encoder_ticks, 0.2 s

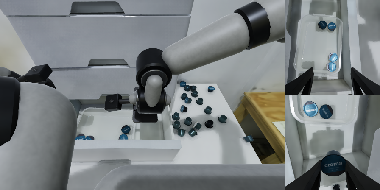R joints -96 17 -94 -117 84 57 19, 346 59 208, 32 8 -94, 95 -1 32, 35. L joints -23 127 -38 -123 46 -31 -64, 335 319 259, 0 -61 -79, -100 0 0, 56. Torso joints 580. Base. Camera 64 61 589, 70 0 -72, 0 -100 0
950,2242,978,720,3007,2698,2264,35,1782,3492,1621,652,2574,1693,1320,56,580,0,0,2048

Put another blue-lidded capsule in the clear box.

928,2186,972,773,3049,2681,2265,32,1782,3492,1621,652,2574,1693,1320,56,580,0,0,2048
